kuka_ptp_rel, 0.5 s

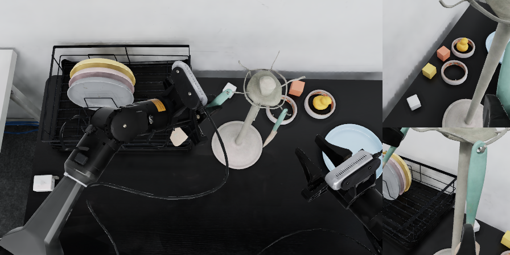R joints -26 72 -41 89 54 -112, 345 -264 367, 82 51 -27, 53 -85 1, 42. L joints -30 115 -110 -42 45 51, 435 -74 377, 36 -75 -55, -90 -43 0, 17. Camera 159 -31 1052, 32 0 -95, -1 -100 0

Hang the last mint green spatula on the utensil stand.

R: GRIP(41.7)
L: PTP_REL {A1 1.60, A2 -0.49, A3 12.64, A4 -33.59, A5 -6.37, A6 33.19}
L: GRIP(0.0)
